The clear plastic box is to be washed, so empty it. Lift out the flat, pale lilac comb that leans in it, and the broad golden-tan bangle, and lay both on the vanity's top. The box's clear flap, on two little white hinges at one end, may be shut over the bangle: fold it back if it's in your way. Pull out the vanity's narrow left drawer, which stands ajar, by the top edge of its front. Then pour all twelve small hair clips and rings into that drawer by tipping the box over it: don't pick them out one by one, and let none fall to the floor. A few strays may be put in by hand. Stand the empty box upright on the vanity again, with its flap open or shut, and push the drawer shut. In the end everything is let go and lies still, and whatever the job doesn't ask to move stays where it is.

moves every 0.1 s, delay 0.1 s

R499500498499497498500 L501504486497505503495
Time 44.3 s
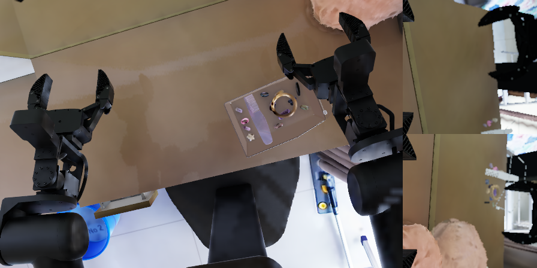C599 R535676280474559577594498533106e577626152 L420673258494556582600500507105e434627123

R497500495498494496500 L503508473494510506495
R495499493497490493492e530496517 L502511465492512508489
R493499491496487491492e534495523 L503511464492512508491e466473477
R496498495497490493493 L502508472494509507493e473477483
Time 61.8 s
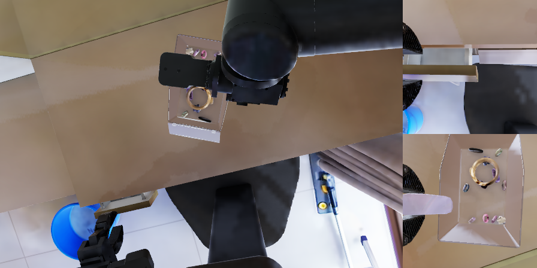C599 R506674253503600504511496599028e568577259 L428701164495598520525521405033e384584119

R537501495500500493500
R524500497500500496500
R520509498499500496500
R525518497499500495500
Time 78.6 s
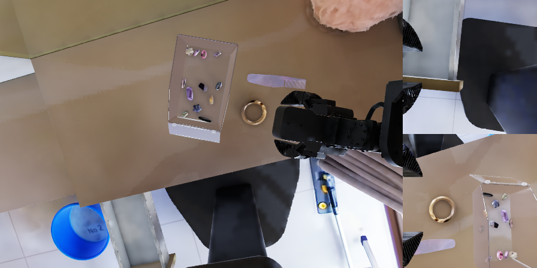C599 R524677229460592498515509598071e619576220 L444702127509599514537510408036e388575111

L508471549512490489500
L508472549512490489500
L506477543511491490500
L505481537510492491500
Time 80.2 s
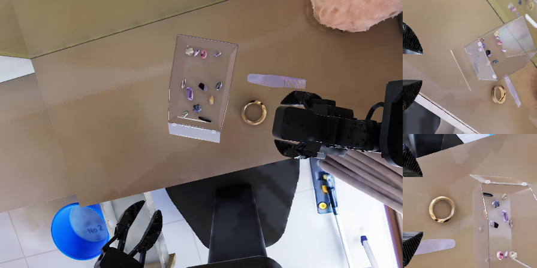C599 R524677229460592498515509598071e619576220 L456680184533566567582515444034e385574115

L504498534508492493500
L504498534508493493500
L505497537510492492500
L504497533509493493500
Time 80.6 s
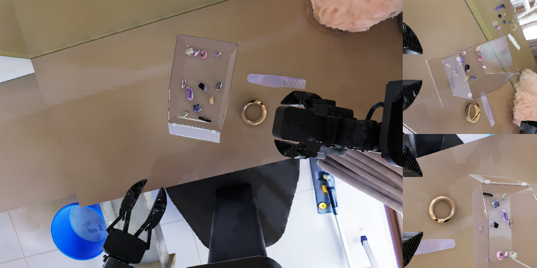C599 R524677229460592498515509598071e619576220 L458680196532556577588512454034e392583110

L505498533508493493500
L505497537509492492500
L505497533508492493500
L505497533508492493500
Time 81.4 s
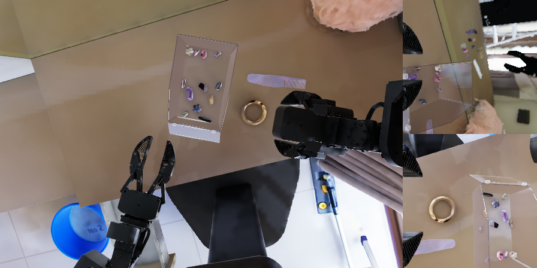C599 R524677229460592498515509598071e619576220 L462679220524532592597499475034e410605109

L502498516504497497500
L502497517505497497500
L502498513504497497500
L502498511503497498500
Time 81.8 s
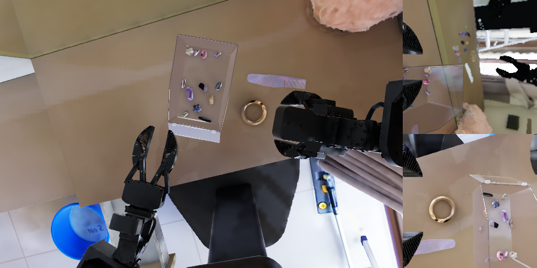C599 R524677229460592498515509598071e619576220 L463678226521526594598495480034e415610110

L502498510502498498500
L501497509502498498500
L501497509503498499500
L502498509503498499500
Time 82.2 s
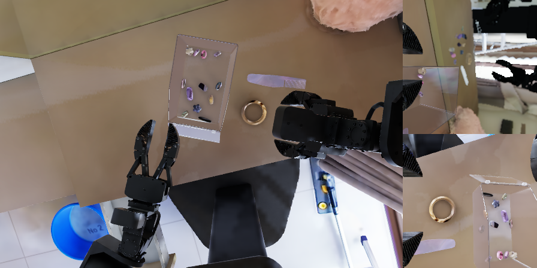C599 R524677229460592498515509598071e619576220 L464678229519523596598492483034e418613112

L501498507
L500498504
L500498502
L500499502
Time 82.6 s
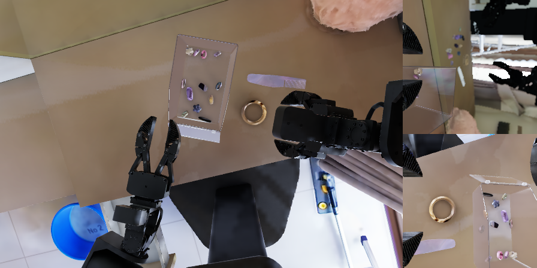C599 R524677229460592498515509598071e619576220 L464678231518522596598492483034e420615113

L500499502
L500498502
L500498501
hold
L502504508
L504510516
L506518523
L506524527500500500500
L505520523
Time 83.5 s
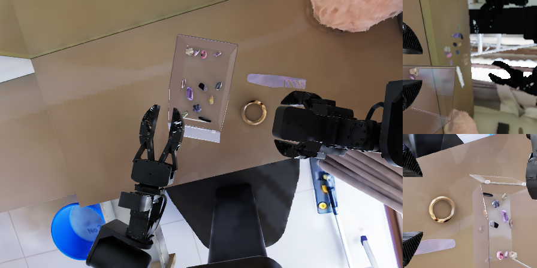C599 R524677229460592498515509598071e619576220 L466682238518520596598492483034e423620117

L504512521
L504509523
L502507515499500500466
L501504504499501500466
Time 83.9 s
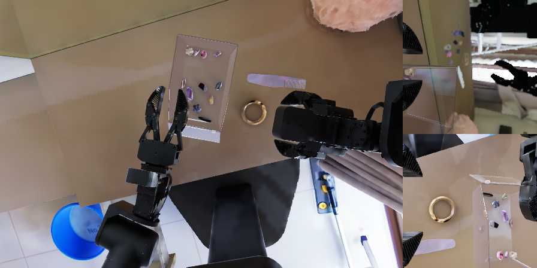C599 R524677229460592498515509598071e619576220 L467686248518519597598492484024e427626124

L501504499499501500476
L500504499499500500495
L500504499
L500504498
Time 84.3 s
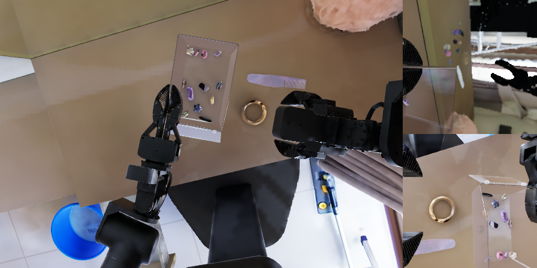C599 R524677229460592498515509598071e619576220 L468687248518519596598492483003e427626124

L499503498
L499486496
L498469493
L499453492
L499447494
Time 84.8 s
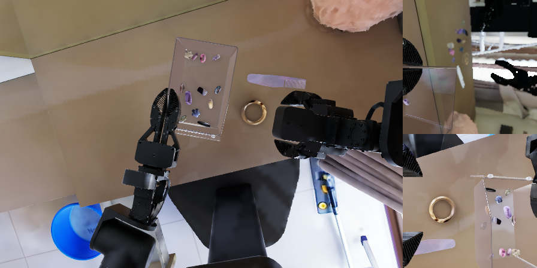C599 R524677229460592498515509598071e619576220 L467678245518522596598492483003e424622120

L500466497
L500485500
L500496501
L499495501
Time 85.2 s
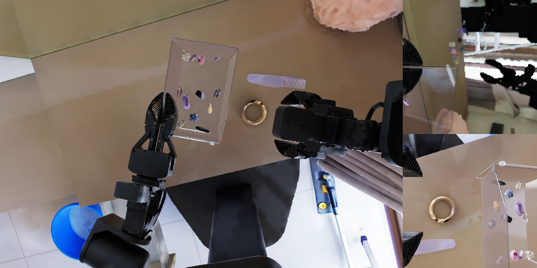C599 R524677229460592498515509598071e619576220 L467671244518521596598492483003e422618116

L499495501
L500495501
L500496501
L500497501
L500497501
L500498501
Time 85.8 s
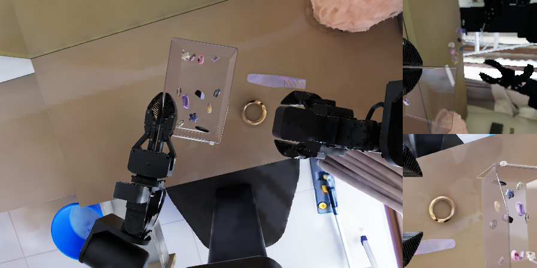C599 R524677229460592498515509598071e619576220 L467670244518521596598492483003e421618116

hold
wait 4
L493498487500503505498
L487495474499507510498
L487497474498506509498
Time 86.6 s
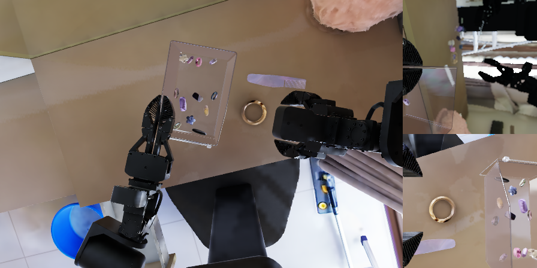C599 R524677229460592498515509598071e619576220 L464669239521522595598499479003e417614114

L487497474498506509498
L485498469497507511498
L484498469497507511498
L485497469498507511498
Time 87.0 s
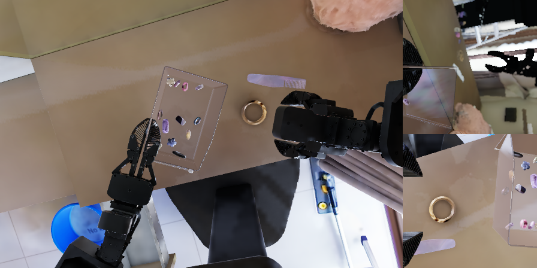C599 R524677229460592498515509598071e619576220 L459667230526526593595510471003e407604110

L484496467498507512498
L485496468498507511498
L486496469498507510498
L485496468498508511498
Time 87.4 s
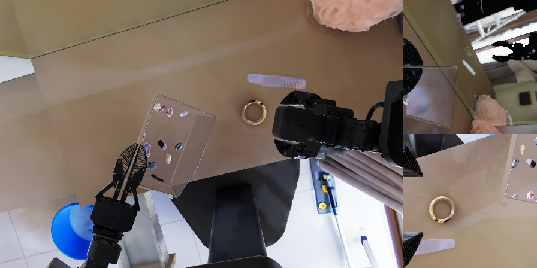C599 R524677229460592498515509598071e619576220 L453665217530533590589524461003e396589109

L485496469498508511498
L485496468497507511498
L484496467497507511498
L485497468498507511498
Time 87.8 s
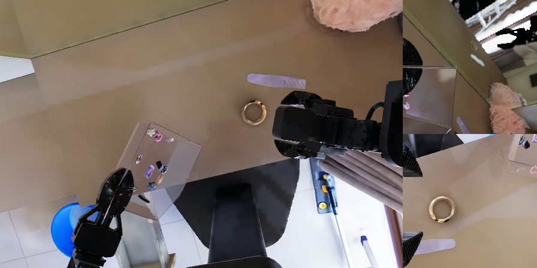C599 R524677229460592498515509598071e619576220 L446664205534540585579537452003e389574110

L484497468498507511498
L483497468498507511498
L484497469497507511498
L483498468497507511498
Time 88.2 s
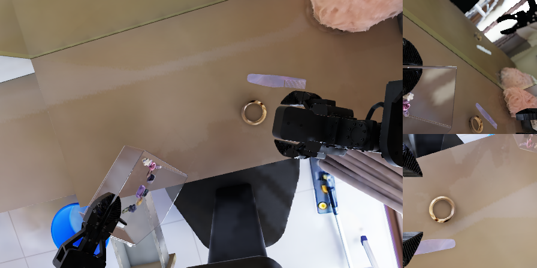C599 R524677229460592498515509598071e619576220 L440662192536547581567548443003e390560109

L482497468498507511498
L482498469498506511498
L482499469498506511498
L482499467498507512498
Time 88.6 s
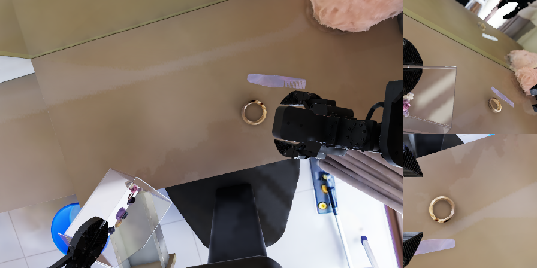C599 R524677229460592498515509598071e619576220 L433660178536555575550556434003e395547106

L481499469498506512498
L482502469498506511498
L482506468498507511498
L482507469497506511498
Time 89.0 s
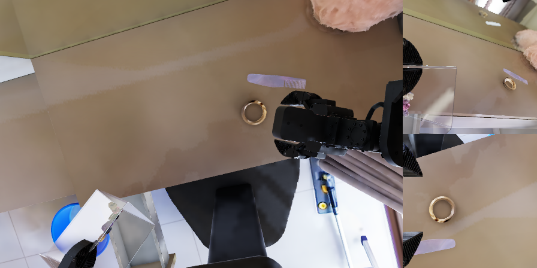C599 R524677229460592498515509598071e619576220 L428661167534562571535561429003e399541105

L482510471498506511498
L480514470498506512498
L479517470498506512498
L486510483499503507498
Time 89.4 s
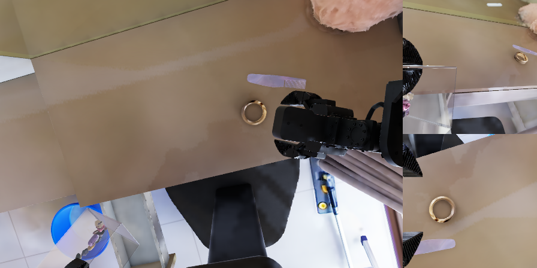C599 R524677229460592498515509598071e619576220 L421665155532569565518563425003e402538104

L491512484501505509498
L492517478502509514498
L501517484504511515498
L512514496507512514498
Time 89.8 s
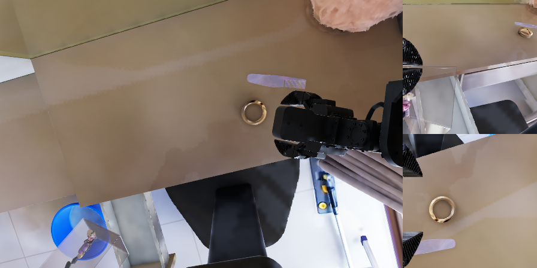C599 R524677229460592498515509598071e619576220 L419671145528573562495566425003e406541100

L518512502508511513498
L518512502508511513498
L518511501508512513498
L516511500509511512498
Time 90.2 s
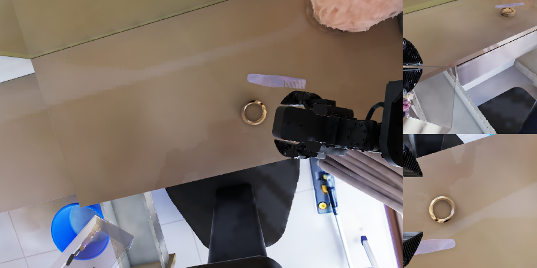C599 R524677229460592498515509598071e619576220 L428677145528571565469570436003e413546095

L515510497510511512498
L515510494511511512498
L514509493511509512498
L512509493511508512498
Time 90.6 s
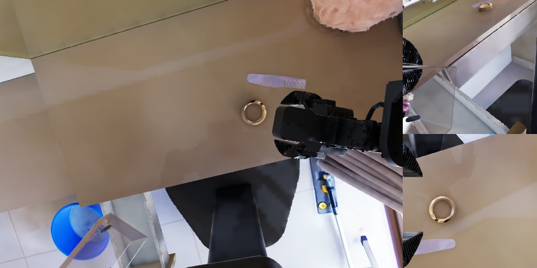C599 R524677229460592498515509598071e619576220 L434680142528567569450571451003e421553091

L510508494512506511498
L509509494512504511498
L509509494512503511498
L509508494512503511498
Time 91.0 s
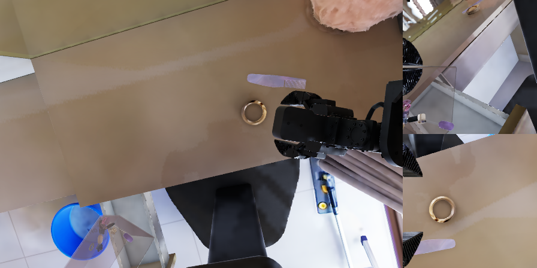C599 R524677229460592498515509598071e619576220 L440684138524558578434569470003e432563088

L504505497507502507498e505518500
L503504498506502506498e499517501
L504503497508503507498
L507504496508502506498
